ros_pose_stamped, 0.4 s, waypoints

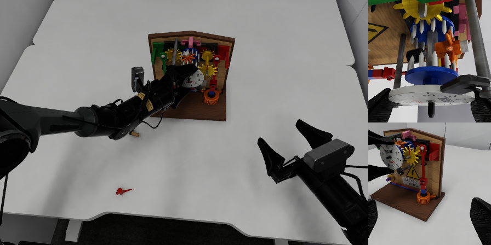R 285 -219 219, 84 51 -17, 52 -85 -1, 90. L 443 -9 181, 73 -67 -14, 1 -19 98, 75. Camera 16 -43 702, 50 5 -87, 10 -99 0
right_pose: {position: {x: 0.2851, y: -0.2192, z: 0.2191}, orientation: {x: -0.736, y: -0.205, z: -0.620, w: 0.176}}
right_gripper: {position: 0.0897}
left_pose: {position: {x: 0.4432, y: -0.0087, z: 0.1811}, orientation: {x: 0.709, y: 0.258, z: 0.304, w: 0.581}}
left_gripper: {position: 0.0753}

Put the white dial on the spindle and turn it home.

right_pose: {position: {x: 0.2853, y: -0.2192, z: 0.2189}, orientation: {x: -0.737, y: -0.205, z: -0.620, w: 0.177}}
right_gripper: {position: 0.0902}
left_pose: {position: {x: 0.4429, y: -0.0095, z: 0.1837}, orientation: {x: 0.772, y: 0.224, z: 0.330, w: 0.495}}
left_gripper: {position: 0.0346}
